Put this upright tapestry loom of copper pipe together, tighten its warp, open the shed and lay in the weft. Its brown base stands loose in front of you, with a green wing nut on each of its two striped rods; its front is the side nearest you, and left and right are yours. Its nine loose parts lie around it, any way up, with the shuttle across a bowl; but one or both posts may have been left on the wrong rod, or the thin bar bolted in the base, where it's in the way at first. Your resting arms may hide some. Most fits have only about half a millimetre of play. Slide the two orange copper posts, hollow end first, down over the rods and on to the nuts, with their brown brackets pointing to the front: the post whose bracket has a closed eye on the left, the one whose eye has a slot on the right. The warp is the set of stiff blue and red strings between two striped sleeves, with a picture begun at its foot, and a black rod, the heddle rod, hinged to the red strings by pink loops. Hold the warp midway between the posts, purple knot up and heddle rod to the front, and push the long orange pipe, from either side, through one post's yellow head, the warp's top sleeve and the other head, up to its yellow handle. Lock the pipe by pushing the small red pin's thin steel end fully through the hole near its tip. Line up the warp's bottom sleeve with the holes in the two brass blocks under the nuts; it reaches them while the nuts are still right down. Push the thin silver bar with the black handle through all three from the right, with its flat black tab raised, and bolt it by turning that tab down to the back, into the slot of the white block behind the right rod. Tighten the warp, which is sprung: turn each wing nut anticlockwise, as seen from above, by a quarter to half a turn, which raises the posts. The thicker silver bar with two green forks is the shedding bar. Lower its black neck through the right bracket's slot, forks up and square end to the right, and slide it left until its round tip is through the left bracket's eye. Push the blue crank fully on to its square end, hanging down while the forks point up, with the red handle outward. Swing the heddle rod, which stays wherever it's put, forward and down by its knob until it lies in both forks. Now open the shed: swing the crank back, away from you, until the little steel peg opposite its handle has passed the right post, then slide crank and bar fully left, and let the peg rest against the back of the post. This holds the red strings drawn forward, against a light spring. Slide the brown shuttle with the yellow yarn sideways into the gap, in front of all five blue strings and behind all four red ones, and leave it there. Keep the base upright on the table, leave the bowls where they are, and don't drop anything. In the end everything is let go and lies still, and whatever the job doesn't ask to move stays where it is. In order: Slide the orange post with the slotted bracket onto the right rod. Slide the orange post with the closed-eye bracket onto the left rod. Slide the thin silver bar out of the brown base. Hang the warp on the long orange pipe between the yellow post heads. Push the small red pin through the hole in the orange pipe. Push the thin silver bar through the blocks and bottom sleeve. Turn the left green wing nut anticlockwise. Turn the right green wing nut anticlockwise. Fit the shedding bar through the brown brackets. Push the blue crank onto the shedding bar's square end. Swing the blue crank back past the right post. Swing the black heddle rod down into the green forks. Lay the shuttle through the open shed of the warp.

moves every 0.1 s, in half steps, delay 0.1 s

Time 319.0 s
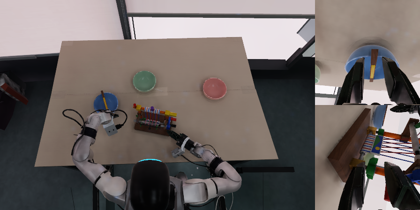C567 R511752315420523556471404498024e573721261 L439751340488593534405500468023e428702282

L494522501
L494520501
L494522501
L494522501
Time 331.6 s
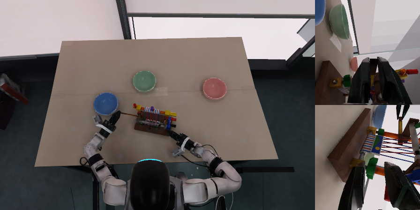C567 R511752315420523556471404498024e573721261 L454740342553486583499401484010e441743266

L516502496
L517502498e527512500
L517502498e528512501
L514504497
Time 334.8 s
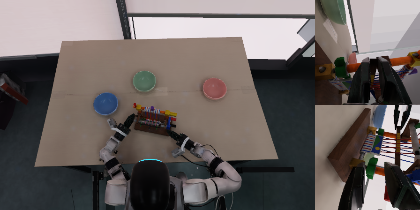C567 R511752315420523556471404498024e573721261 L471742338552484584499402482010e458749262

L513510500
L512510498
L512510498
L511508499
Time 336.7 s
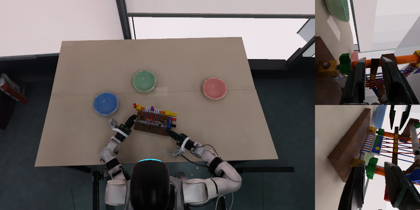C567 R511752315420523556471404498024e573721261 L471744337553487584500401485020e458749261

L473494478
L472492476
L469494475
L480494483
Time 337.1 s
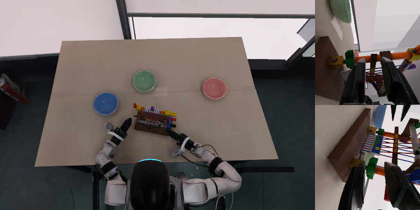C567 R511752315420523556471404498024e573721261 L467745334553487584499401485020e456750258

L484494486
L481494485
L481494485
L481494485
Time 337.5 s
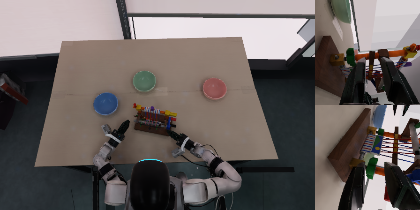C567 R511752315420523556471404498024e573721261 L464744331553486583499401484020e454750256

L484494486
L482494487
L485494488
L486496491
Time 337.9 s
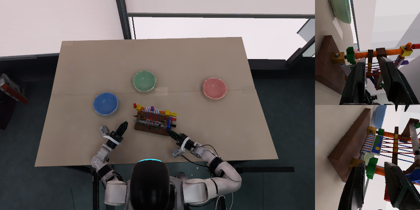C567 R511752315420523556471404498024e573721261 L462744329553486583499401484020e453750255

L491496496
L492496497
L494496497
L495498498
L495498498
L495498498
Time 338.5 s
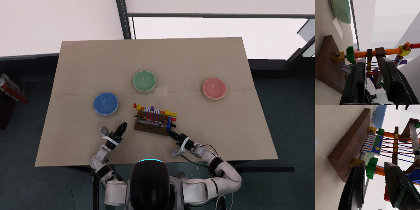C567 R511752315420523556471404498024e573721261 L461744328553486583499401484020e452750255

L495498498
hold
hold
hold
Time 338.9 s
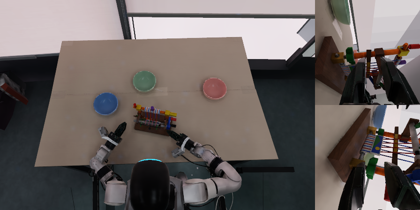C567 R511752315420523556471404498024e573721261 L461744328553485584499401484020e452750255

hold
hold
hold
hold
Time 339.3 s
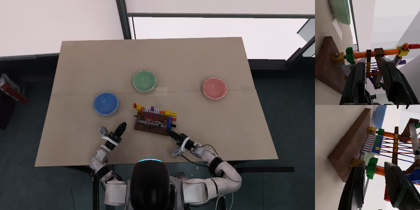C567 R511752315420523556471404498024e573721261 L461743328553485584499401484020e452750255

hold
hold
hold
hold
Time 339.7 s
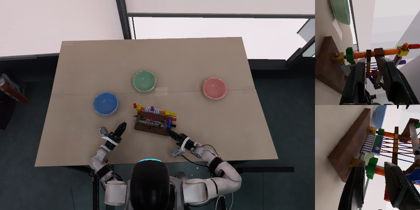C567 R511752315420523556471404498024e573721261 L461743328553485584499401484020e452750255

hold
hold
hold
hold
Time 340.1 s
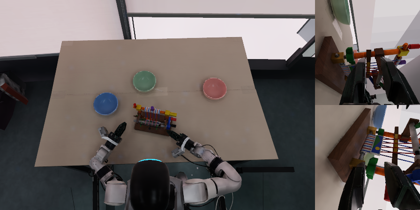C567 R511752315420523556471404498024e573721261 L461743328553485584499401484020e452750255

done
